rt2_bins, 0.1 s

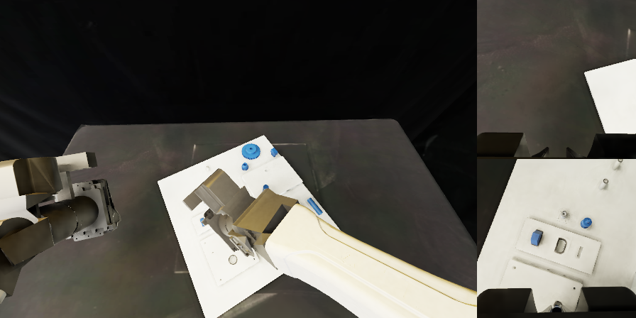R 293 31 50, 30 29 -91, 69 -72 0, 9. L 329 300 113, 57 9 -82, 15 -99 0, 21. Camera 173 26 553, 56 -3 -83, -7 -100 -1

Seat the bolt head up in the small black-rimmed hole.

0 128 128 126 127 129 128 255 128 128 128 128 128 128 180
